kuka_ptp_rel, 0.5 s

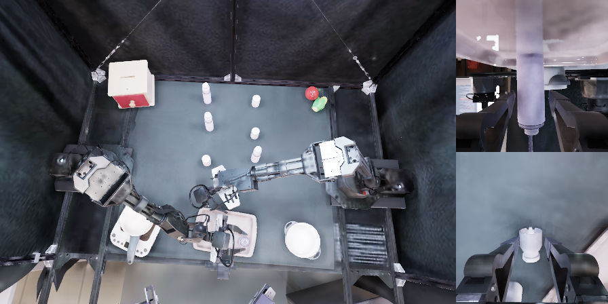R joints 7 32 -6 -1 65 -19, -57 -5 22, 2 -4 -100, -89 -45 0, 32. L joints -32 32 18 -46 -36 31, -234 -66 55, -10 -92 -38, 99 -12 2, 41. Camera -235 -12 1015, 32 1 -95, 5 -100 0

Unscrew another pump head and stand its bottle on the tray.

R: PTP_REL {A1 -1.43, A2 -7.49, A3 7.46, A4 3.95, A5 -8.14, A6 -3.17}
R: GRIP(51.1)
L: PTP_REL {A1 -1.49, A2 -4.04, A3 5.57, A4 0.43, A5 -1.63, A6 -1.25}
L: GRIP(51.2)
